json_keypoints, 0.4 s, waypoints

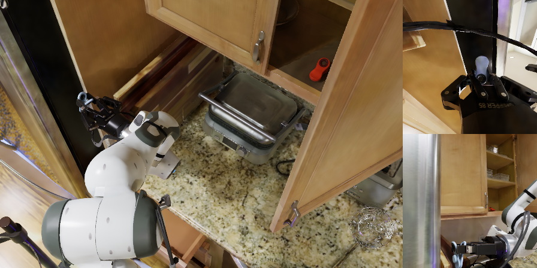R 389 424 422, 16 98 15, -97 12 23, 33. Camera -134 -256 1480, 47 25 -85, 48 -88 0
{"arm": {"points": [370.0, 306.7, 404.0, 414.3, 420.7, 416.2, 363.5, 426.9, 428.4]}}

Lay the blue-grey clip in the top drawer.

{"arm": {"points": [348.1, 303.3, 361.7, 351.2, 423.0, 348.7, 333.9, 422.8, 359.1]}}
